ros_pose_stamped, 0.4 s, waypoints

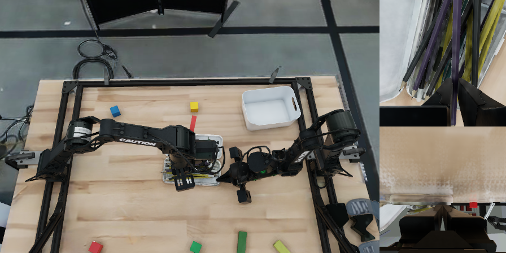R -35 -107 22, -8 87 -49, -100 -9 0, 0. L 1 33 58, 1 3 -100, -98 -22 -2, 5. Camera -302 -3 1035, 42 0 -91, -2 -100 -1
right_pose: {position: {x: -0.0352, y: -0.1070, z: 0.0220}, orientation: {x: -0.637, y: 0.580, z: 0.374, w: 0.341}}
right_gripper: {position: 0.0000}
left_pose: {position: {x: 0.0006, y: 0.0334, z: 0.0584}, orientation: {x: -0.780, y: 0.626, z: 0.004, w: 0.013}}
left_gripper: {position: 0.0054}

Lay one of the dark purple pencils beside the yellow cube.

right_pose: {position: {x: -0.0346, y: -0.1100, z: 0.0182}, orientation: {x: -0.644, y: 0.587, z: 0.362, w: 0.331}}
left_pose: {position: {x: 0.0151, y: 0.0282, z: 0.0796}, orientation: {x: -0.781, y: 0.625, z: -0.006, w: 0.002}}
left_gripper: {position: 0.0000}
